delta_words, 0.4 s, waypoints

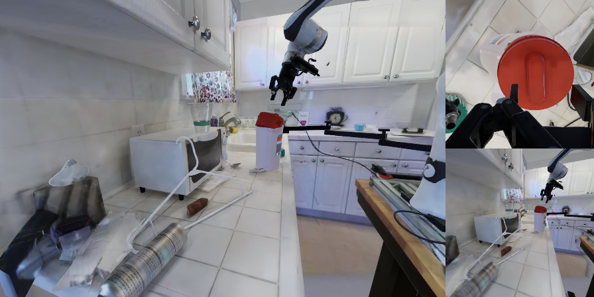R 258 -7 864, -35 91 -21, -86 -40 -30, 62. Camera 309, 0 24 97, 100 2 0

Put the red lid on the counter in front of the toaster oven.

R left 24 down 55 near 2 tipnear 1 ccw 7 open 1
